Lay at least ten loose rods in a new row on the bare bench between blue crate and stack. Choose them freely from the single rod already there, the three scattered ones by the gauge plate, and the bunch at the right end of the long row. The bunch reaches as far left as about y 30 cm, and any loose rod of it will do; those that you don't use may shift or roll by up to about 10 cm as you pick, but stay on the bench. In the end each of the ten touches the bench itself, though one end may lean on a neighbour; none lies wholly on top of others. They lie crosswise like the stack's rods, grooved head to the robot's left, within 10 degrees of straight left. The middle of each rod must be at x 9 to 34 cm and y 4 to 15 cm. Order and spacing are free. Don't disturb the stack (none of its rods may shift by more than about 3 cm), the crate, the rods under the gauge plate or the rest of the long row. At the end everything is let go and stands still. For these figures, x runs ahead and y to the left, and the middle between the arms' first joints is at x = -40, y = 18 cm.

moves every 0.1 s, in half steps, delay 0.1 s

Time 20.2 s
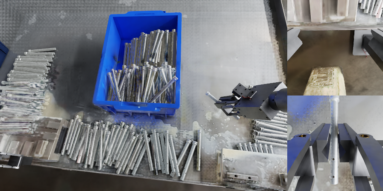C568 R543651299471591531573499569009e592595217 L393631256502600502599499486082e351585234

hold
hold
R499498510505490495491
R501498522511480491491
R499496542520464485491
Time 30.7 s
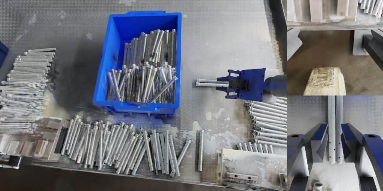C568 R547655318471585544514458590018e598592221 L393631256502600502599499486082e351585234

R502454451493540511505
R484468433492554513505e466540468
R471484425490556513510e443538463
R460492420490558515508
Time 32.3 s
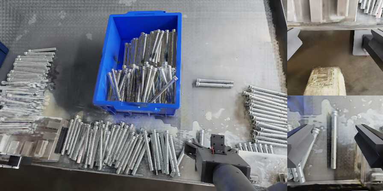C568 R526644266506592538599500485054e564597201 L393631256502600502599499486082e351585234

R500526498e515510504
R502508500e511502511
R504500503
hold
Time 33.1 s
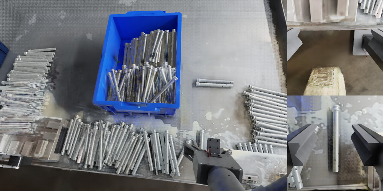C568 R526651266506592540599500484037e566601199 L393631256502600502599499486082e351585234

R502556498502500500490
R502542498e521514504
R502526498e520506512
R504510501502500498480
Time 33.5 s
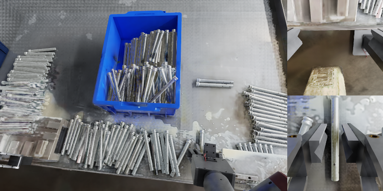C568 R526661265506591541599501484020e569606196 L393631256502600502599499486082e351585234

R502502502502500500480
R500500500500500500490
R500500500500500500491
R500500500500500500491
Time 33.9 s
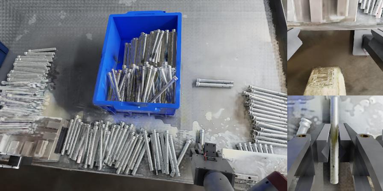C568 R526662266507591542599500484010e570606197 L393631256502600502599499486082e351585234

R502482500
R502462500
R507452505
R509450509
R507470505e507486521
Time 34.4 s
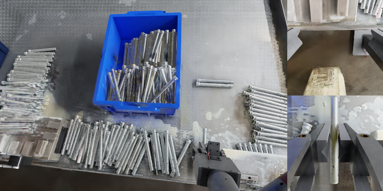C568 R528655266507591541599500484009e569604199 L393631256502600502599499486082e351585234

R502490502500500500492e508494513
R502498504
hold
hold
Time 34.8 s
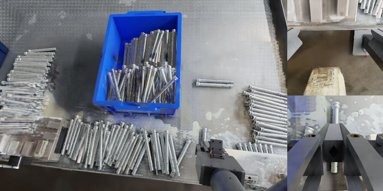C568 R528652267507591542599500484000e570602202 L393631256502600502599499486082e351585234

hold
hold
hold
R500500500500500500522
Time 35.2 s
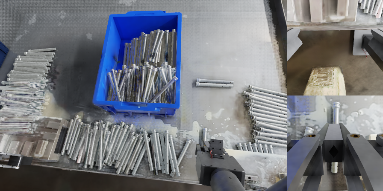C568 R528652267507591542599500484000e570602202 L393631256502600502599499486082e351585234

R500500500500500500522
R500500500500500500517
hold
hold
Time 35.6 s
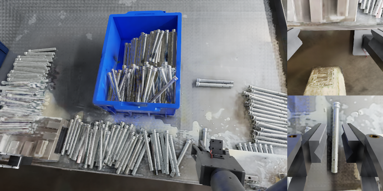C568 R528652267507591542599500484020e570602202 L393631256502600502599499486082e351585234

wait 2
R502516502500504500500
R505530505500506500500
R502536504
R502542500
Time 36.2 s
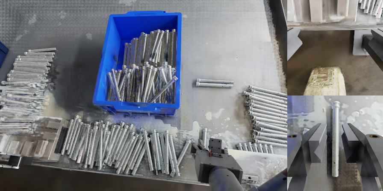C568 R528654268507591542598500482020e570603201 L393631256502600502599499486082e351585234

R502534498
R502524498
R500512500500502500479
R500504500500502500479e507498507
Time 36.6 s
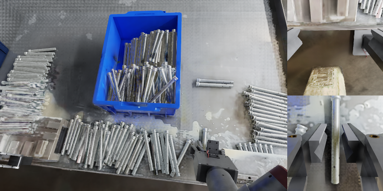C568 R528661268508591542598500481015e571605199 L393631256502600502599499486082e351585234

R500500500500500500490e507498509
R502498502500500500491
R502500500500500500491
R500500500500500500491
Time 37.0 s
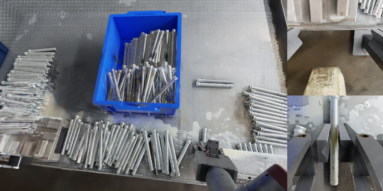C568 R528662268508591542598500481010e572605200 L393631256502600502599499486082e351585234

R500480500
R502462500
R507452505
R511450509
R507470507
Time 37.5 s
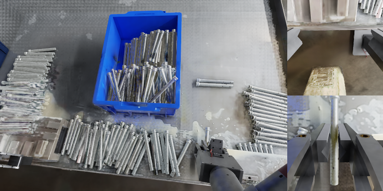C568 R530655267508591541598500481010e572603202 L393631256502600502599499486082e351585234

R502490504
hold
hold
R499498508500488498491
R500496516500478496491
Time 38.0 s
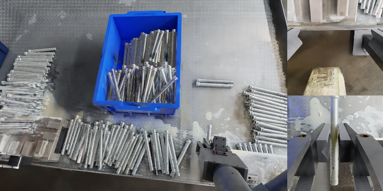C568 R530653268508591541598500482010e572602204 L393631256502600502599499486082e351585234

R502492530501462492491
R501490542501446488491
R506490550503442488491
R511490555504442487491
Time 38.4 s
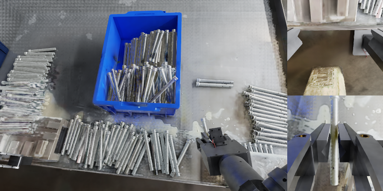C568 R530651273501591542599494511009e577601207 L393631256502600502599499486082e351585234

R517494558506442487491
R518496562506442487491
R522498566508442487491e540496517
R525498570511442489491e540498511
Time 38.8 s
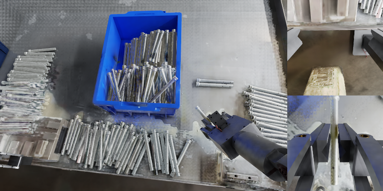C568 R531650285490589544582482554009e587599214 L393631256502600502599499486082e351585234

R527500571511444491491
R529504573511442493491
R529502575514442496491
R531504573512444497491
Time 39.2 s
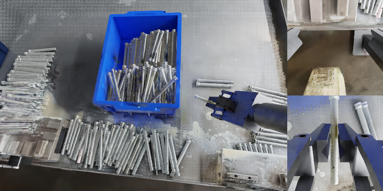C568 R536651301475586543540469586009e596597218 L393631256502600502599499486082e351585234

R526510563508458499491e508470519
R519514554506470501491e492470517
R508528535502484502491
R503534524
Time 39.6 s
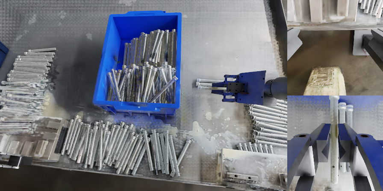C568 R542654314463584539512463592009e599591221 L393631256502600502599499486082e351585234

R497528510
R499518504
R498506502500500500514
R500500500500500500508
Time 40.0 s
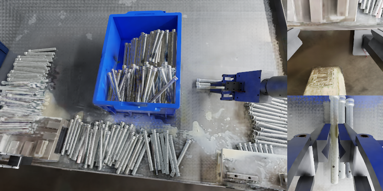C568 R542659316463584539512463592010e597590222 L393631256502600502599499486082e351585234

R500500500500500500506
hold
hold
hold
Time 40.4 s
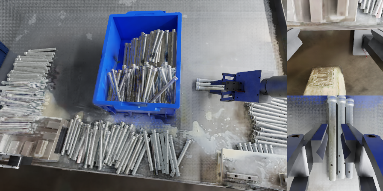C568 R542659316463584539512463592017e596590222 L393631256502600502599499486082e351585234

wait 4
R505486493
R511472489
R517454474497514504500
R521440461491530509500
R491458429488544514509
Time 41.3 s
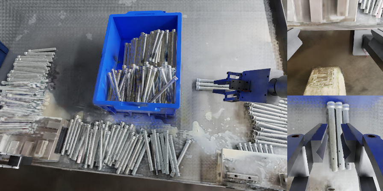C568 R543652314463584540518464592017e599592220 L393631256502600502599499486082e351585234

R463484398482558516509
R444498386482558516515e442562439
R437504383482558516511e425552435
R430500392482560518515
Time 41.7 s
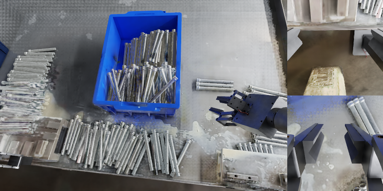C568 R537646293471585544563482576031e593604210 L393631256502600502599499486082e351585234

R421494399480558519510
R415484416480558519512
R407476433482558518508
R403470447482558518509e415448494
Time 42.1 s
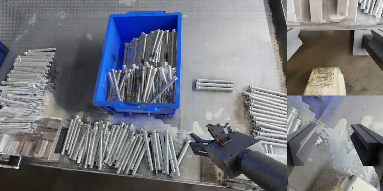C568 R522645274480588542592503538046e575605201 L393631256502600502599499486082e351585234

R398462456482558518506e420430506
R422482473487540512506
R441506481493522507500
R469528492496512502500
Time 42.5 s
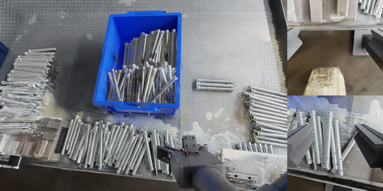C568 R505640266484591539599516503053e562596200 L393631256502600502599499486082e351585234

R488536501
R496524500
R500508498
hold
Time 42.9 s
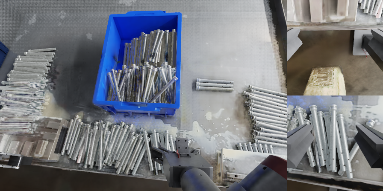C568 R501646265485591538598517497055e562595201 L393631256502600502599499486082e351585234

hold
R495514523516502496473
R489530546529506490473
R490544535523504491473
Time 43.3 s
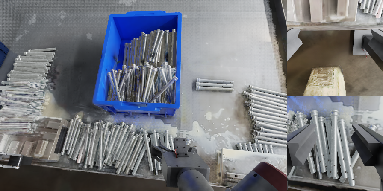C568 R501647268486589542599517497046e562596201 L393631256502600502599499486082e351585234

R493550523515502492488
R495540509506502497494
R500526502
R500510500500500500480
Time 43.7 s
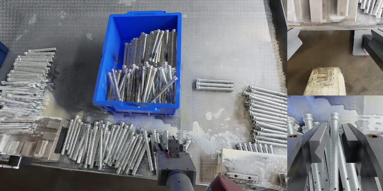C568 R499657273492584553599512496020e563598201 L393631256502600502599499486082e351585234

R500504500500500500480
R498500500500500500490
R500500500500500500490
R500500500500500500490
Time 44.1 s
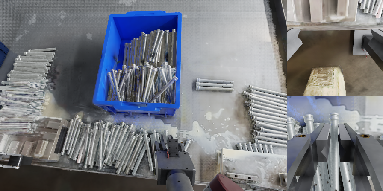C568 R499658273491584553599513496010e563598201 L393631256502600502599499486082e351585234

R504480501
R506462501
R512456503
R517452506
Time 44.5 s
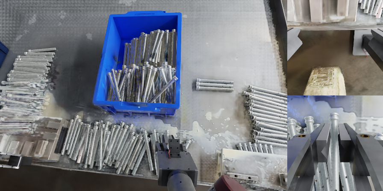C568 R500654272492584553599512496010e564597202 L393631256502600502599499486082e351585234

R511472505
R504490503
hold
hold
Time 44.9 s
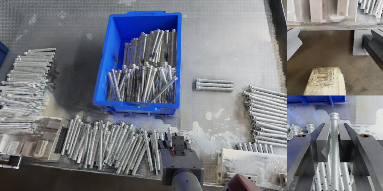C568 R502649273492584553599512496010e564596204 L393631256502600502599499486082e351585234

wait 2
R513500504500488496490
R528500511499476492490
R555502521501460488490
R574502529502444484490
R580506541504442481490
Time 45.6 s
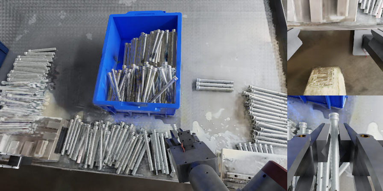C568 R508647276484585551597504523010e574599208 L393631256502600502599499486082e351585234

R575506549507440479490
R564506559510440481490e571506518
R557506568512440482490e560500515
R547508571512442486490
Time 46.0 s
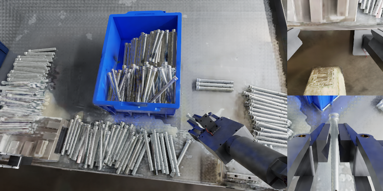C568 R521648286474585546574486566010e592601214 L393631256502600502599499486082e351585234

R541506576515440488490
R538504580517440490490
R538504582517442492490e519468524
R531510571512454497490e496466521
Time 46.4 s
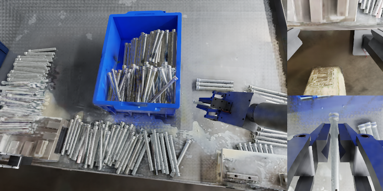C568 R529651301462583540532471590010e601597218 L393631256502600502599499486082e351585234

R521520556506468499490
R511530539502484502490
R503540524
R499530510
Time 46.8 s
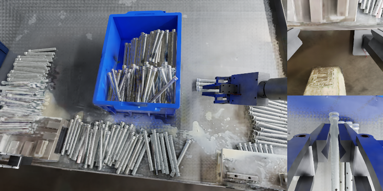C568 R534656312454581536512466593010e598591222 L393631256502600502599499486082e351585234

R496518502
R498508502500498500514
R500502500500498500507
R500500500500500500505
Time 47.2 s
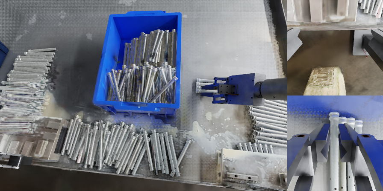C568 R534660314454581536512466593011e596590221 L393631256502600502599499486082e351585234

hold
hold
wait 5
R505488495
R511476491
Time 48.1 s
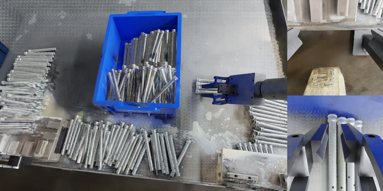C568 R533659313454581536512466593018e596590221 L393631256502600502599499486082e351585234

R522458479496512502500
R529446470491522505500
R510462434483536508508
R486478405475552513508
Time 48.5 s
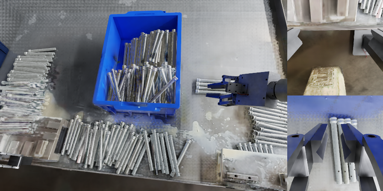C568 R537649308456582537526472592018e599595218 L393631256502600502599499486082e351585234

R468496387473552513516e469566441
R462502386476552515511e452558439
R453500395476554515515
R445498400474552515510
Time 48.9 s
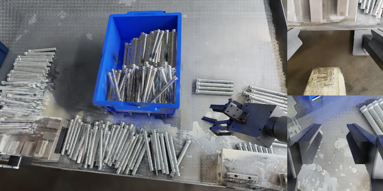C568 R532646289461584539561492579033e595606209 L393631256502600502599499486082e351585234

R435488415474552515513
R429482428474554515508
R424476443476552515509
R420474453476550515506
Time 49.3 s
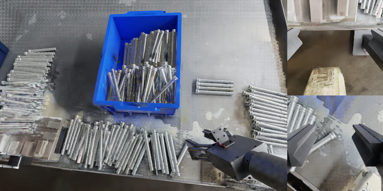C568 R519645270468588536590517540049e579608201 L393631256502600502599499486082e351585234

R435496466483534510506e462478499
R453516478493518507500e492496501
R477530493496506502500
R485536496
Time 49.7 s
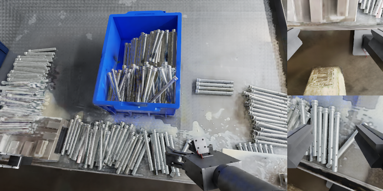C568 R507644264469589534595527516055e571604199 L393631256502600502599499486082e351585234

R494524499
R500508498e508504503
hold
hold
